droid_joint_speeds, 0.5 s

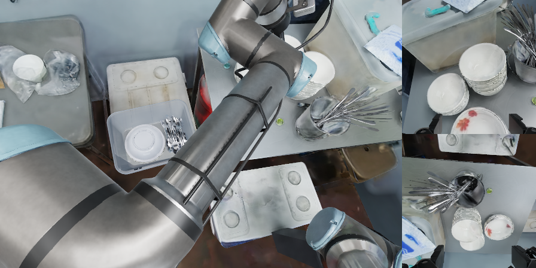R joints 45 -127 110 -94 -70 -41, 372 -451 427, 49 1 -87, 0 100 1, 88. L joints 40 -40 46 -131 -108 -130, 641 -297 251, 11 -62 -78, -94 18 -28, 88. Camera 259 88 701, 31 -18 -93, -22 -97 11

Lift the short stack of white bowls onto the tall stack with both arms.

[0.00, 0.00, 0.00, 0.00, 0.00, 0.00, 0.00, -0.01, 0.01, 0.00, -0.02, 0.00, -0.02, 0.00]
